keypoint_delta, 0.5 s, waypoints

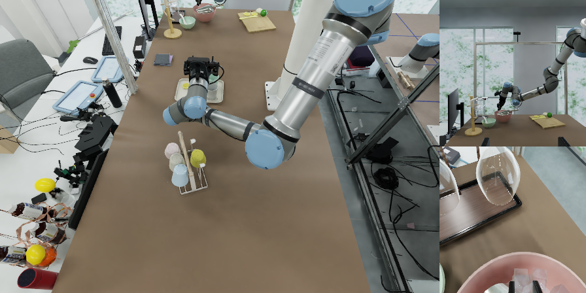R -175 885 2114, -29 92 28, 54 -8 84, 24. L -69 580 868, 5 0 100, 100 0 -5, 83. Camera 1013, 0 82 57, 100 -1 0

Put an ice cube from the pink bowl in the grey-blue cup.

R536455334523503508495507470 L500500500496500500505500500
